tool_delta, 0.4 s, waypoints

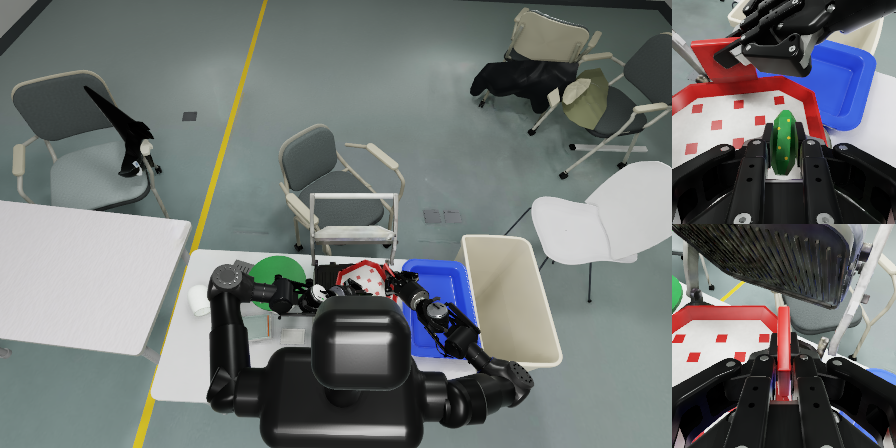R 211 1144 554, -41 48 77, 88 1 47, 11. L 140 1142 460, 68 68 26, 36 -1 -93, 22. Camera 1423, 2 84 55, 100 -2 0

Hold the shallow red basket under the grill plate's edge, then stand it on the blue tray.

R508496502501501498489 L503498499500500501496
